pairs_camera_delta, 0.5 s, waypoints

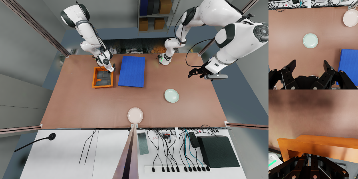R -395 -303 1213, -19 7 98, 6 100 -6, 12. L 491 -102 615, 1 33 94, -100 -5 3, 88. Camera 1051, -2 -34 -94

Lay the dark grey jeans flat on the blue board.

R: position x=-45 y=-1 z=-208 rotation rx=-3.8 ry=+15.1 rz=-2.7 grip=-11 | L: grip=+1
